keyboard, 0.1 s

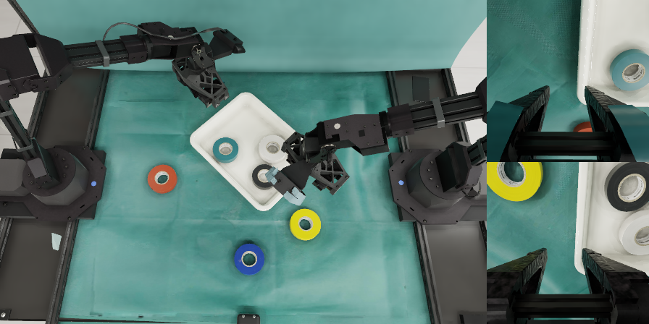R 158 774 288, 1 100 1, -71 0 71, 38. L -99 767 494, 1 100 0, 71 -1 -70, 38. Camera 888, 0 92 38, 100 -1 0

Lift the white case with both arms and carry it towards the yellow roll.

-
